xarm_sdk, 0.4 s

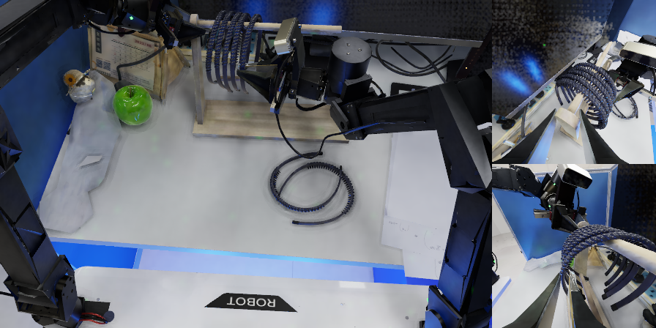R 397 30 180, 20 98 -2, 97 -20 -15, 13. L 460 125 223, 38 -78 -50, -86 -50 12, 33. Camera -114 -7 704, 52 4 -85, 6 -100 -1
right.set_servo_cartesian([396.5, 30.3, 180.1, -96.0, -81.4, -5.8])
right.set_gripper_position(124)
left.set_servo_cartesian([460.4, 124.8, 223.0, 166.6, -58.9, -48.2])
left.set_gripper_position(323)

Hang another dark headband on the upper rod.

right.set_servo_cartesian([338.5, -4.6, 186.3, -102.2, -82.0, -0.2])
right.set_gripper_position(133)
left.set_servo_cartesian([460.5, 124.9, 223.1, 166.4, -58.8, -47.9])
left.set_gripper_position(237)
